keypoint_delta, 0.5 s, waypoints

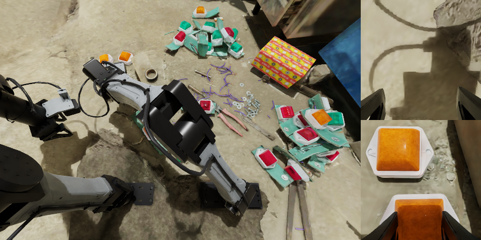R -229 522 352, -14 80 58, 97 0 24, 39. L -390 457 157, 9 100 3, 59 -3 -81, 66. Camera 563, 1 93 37, 100 -1 0

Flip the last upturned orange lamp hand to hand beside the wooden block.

R501508499478502493527501505 L532498465508500516504499501
